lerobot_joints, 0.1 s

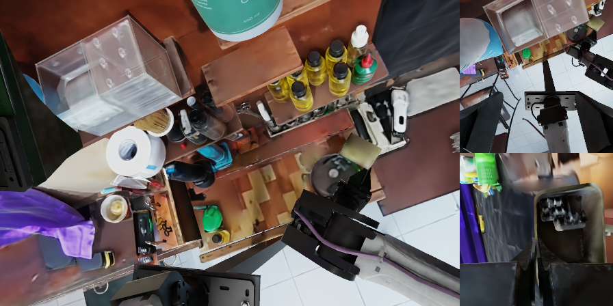R joints 67 209 110 2 53 -77, 242 -61 117, 71 -38 -60, 51 86 7, 1. L joints 18 71 99 -92 8 16, 196 278 827, 47 0 -88, -1 -100 0, 87. Camera 147 20 1070, 14 28 -95, 4 -96 -27
{"right_j1.pos": 66.8, "right_j2.pos": 208.6, "right_j3.pos": 109.8, "right_j4.pos": 2.1, "right_j5.pos": 52.9, "right_j6.pos": -77.2, "right_grip.pos": 2, "left_j1.pos": 17.8, "left_j2.pos": 70.8, "left_j3.pos": 99.4, "left_j4.pos": -91.5, "left_j5.pos": 8.3, "left_j6.pos": 16.3, "left_grip.pos": 100}

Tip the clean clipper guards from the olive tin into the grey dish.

{"right_j1.pos": 69.7, "right_j2.pos": 208.9, "right_j3.pos": 109.8, "right_j4.pos": 2.2, "right_j5.pos": 60.0, "right_j6.pos": -75.9, "right_grip.pos": 0, "left_j1.pos": 17.8, "left_j2.pos": 70.8, "left_j3.pos": 99.4, "left_j4.pos": -91.5, "left_j5.pos": 8.3, "left_j6.pos": 16.3, "left_grip.pos": 100}
